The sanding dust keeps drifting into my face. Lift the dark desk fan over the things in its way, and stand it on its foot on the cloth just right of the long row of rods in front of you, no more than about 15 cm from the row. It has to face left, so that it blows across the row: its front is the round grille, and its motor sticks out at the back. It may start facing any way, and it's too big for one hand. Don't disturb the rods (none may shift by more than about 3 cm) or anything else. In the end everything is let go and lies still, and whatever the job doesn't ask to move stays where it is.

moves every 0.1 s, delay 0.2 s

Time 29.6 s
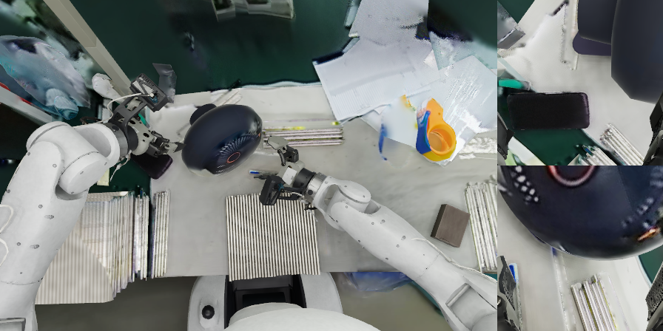C581 R501702290419524553529439573116e604654205 L448677297536579549573510432118e394629194

R508495521511494496500 L504514478514504509500
R507495522511494496500 L507517479514504509500
R506496522511494496500 L508521479513504509500
R502496522511494496500 L512524479513504509500
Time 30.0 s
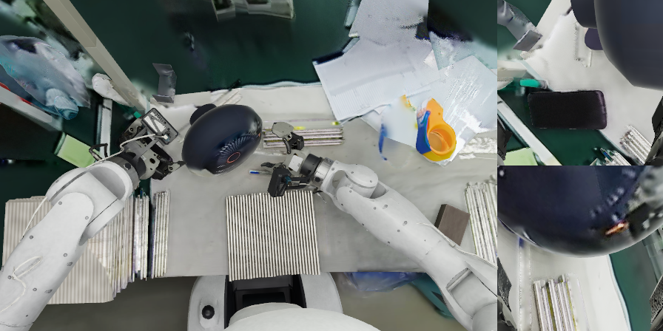C581 R505700298415521548519426565120e604652212 L448681291528571565566535433120e390627182

R500497521511494495500 L513525481513503509500
R498498520510493495500 L516527482513503509500
R497498519509493496500 L516526484512502508500
R497499514506496497500 L511520488507501505500
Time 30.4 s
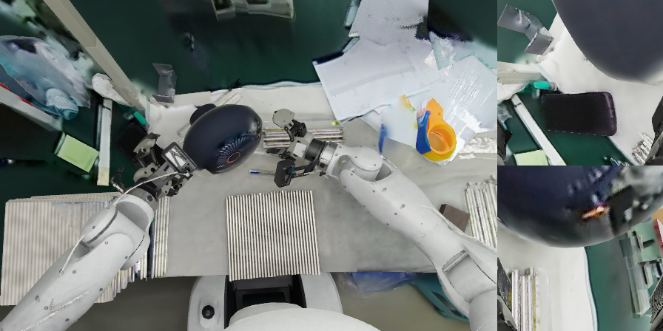C581 R506700305412519543508416554120e601650219 L452689285521558579556558442120e391628175

R495500510505497497500 L509516492506501505500
R494500508506495497500 L508513496509500506500
R495500508506495497500 L509515493507500505500
R496499507504497498500 L507512494504500504500
